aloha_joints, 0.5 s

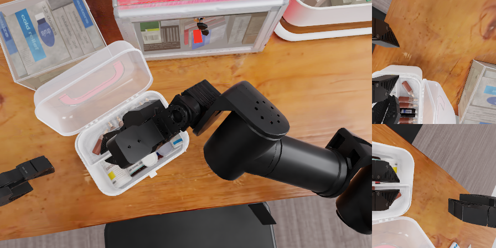R joints -28 -22 55 -122 18 40 75, 284 140 145, -17 65 -74, 88 44 19, 13. L joints 69 61 62 -153 157 21 72, 249 268 202, 21 -20 -96, 48 -83 28, 53. Camera 197 -3 840, 18 -2 -98, -12 -99 0
[1.210, 1.061, 1.087, -2.673, 2.747, 0.372, 1.248, 0.49, -0.486, -0.387, 0.958, -2.128, 0.310, 0.703, 1.307, 0.12]

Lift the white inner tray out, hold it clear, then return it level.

[1.210, 1.062, 1.086, -2.673, 2.747, 0.372, 1.248, 0.50, -0.465, -0.387, 0.968, -2.039, 0.303, 0.613, 1.263, 0.11]
